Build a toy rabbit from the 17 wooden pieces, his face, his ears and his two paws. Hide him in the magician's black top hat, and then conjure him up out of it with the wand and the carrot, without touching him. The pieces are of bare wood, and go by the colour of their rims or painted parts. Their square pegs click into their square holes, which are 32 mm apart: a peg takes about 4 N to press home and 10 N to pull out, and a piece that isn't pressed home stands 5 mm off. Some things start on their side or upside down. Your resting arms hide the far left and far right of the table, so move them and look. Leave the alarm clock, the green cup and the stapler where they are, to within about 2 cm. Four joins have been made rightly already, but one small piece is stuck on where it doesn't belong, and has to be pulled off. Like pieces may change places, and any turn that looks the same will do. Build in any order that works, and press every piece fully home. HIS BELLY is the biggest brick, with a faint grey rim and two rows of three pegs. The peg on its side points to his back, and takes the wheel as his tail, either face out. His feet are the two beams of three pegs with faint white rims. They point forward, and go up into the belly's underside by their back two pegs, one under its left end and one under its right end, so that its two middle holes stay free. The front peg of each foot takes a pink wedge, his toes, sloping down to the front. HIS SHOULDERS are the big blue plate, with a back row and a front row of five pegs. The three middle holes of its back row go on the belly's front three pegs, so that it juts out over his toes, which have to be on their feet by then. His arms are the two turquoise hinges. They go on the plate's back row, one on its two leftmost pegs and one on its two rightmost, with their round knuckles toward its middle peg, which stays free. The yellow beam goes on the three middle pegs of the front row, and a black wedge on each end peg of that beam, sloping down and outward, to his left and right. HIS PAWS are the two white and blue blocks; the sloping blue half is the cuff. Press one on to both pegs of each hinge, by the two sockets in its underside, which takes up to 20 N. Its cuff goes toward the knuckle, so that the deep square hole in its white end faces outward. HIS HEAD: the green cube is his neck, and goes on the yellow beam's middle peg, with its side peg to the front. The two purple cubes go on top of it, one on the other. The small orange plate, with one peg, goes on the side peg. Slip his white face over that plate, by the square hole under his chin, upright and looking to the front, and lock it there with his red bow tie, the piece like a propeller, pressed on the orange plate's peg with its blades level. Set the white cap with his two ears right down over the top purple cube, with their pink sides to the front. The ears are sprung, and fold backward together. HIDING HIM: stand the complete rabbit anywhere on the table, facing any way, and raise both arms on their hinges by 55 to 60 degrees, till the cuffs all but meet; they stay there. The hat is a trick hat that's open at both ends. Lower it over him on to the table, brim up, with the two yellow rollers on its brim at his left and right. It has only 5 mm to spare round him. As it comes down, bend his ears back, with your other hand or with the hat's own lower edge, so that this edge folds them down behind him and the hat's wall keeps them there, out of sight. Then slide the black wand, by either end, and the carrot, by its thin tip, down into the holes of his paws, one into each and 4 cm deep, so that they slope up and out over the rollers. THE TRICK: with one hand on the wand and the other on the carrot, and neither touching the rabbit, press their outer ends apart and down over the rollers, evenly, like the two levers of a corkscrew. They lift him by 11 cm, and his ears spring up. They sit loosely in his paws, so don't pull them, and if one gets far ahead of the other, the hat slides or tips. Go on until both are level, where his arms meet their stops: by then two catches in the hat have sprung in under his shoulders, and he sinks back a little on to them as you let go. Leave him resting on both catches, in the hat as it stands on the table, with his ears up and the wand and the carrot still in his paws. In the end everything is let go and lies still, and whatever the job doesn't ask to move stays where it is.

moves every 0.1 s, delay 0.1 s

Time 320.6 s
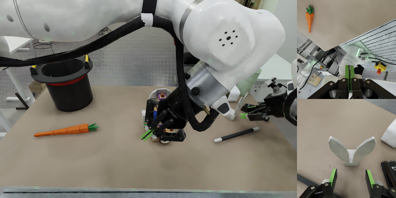C538 R608625383455571554577500564057e612503266 L496586317439578487565541436000e427518299

L492492493489501495500
L495496495494500498500
L496497497496500497500
L496496496495501496500
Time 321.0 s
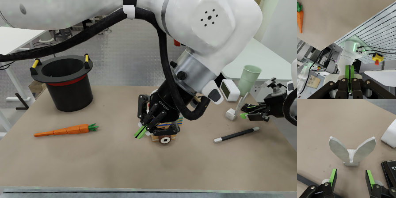C538 R607625383455571554577500564057e612503266 L493583316442579480566530431000e422515298

L494495497495500495500
L494495497495500495500
L495497496495501495500
L495497497496501496500
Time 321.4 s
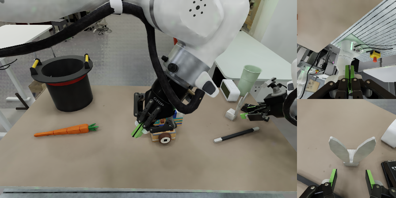C538 R607625383455571554577500564057e612503266 L491581315448581474567520429000e419512295

L497498498
L500500498
L501501498
hold
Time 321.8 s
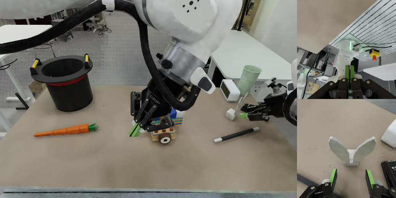C538 R607625383455571554577500564057e612503266 L490580315449582473567518428000e417510290

L493496498493500494500
L486492497488501489500
L478491501487500486500
L480494499489502486500
L482499500490502484500
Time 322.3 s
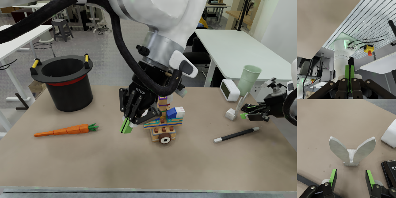C538 R607625383455571554577500564057e612503266 L484577314461583460567496426000e414507280

L481500504492501483500
L482502507492501482500
L484504507492502482500
L486507510494501482500
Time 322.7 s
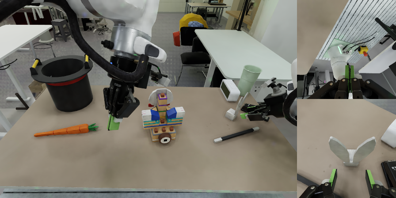C538 R607625383455571554577500564057e612503266 L477576317481585450561470426000e414506264

L486507512496501482500
L489508511498501481500
L491510512498501481500
L493513513498501481500
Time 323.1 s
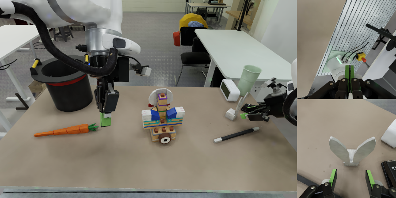C538 R607625383455571554577500564057e612503266 L471580323506583444546448428000e412505260

L494512514498501481500
L496512515501501481500
L497513515503500481500
L499513514504499481500
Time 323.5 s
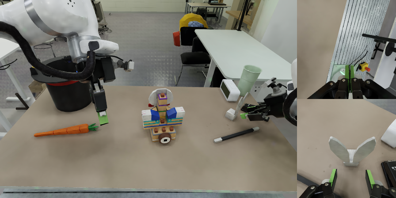C538 R607625383455571554577500564057e612503266 L469585330528578444529438427000e410505261

L500513514504499481500
L500513515505500481500
L501514514505500482500
L502514515506498483500
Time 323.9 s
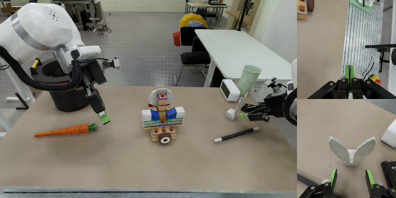C538 R607625383455571554577500564057e612503266 L468591336549571449512437423000e408505262

L503514515508497483500
L503514515509497483500
L503514514509497483500
L503513516510497484500
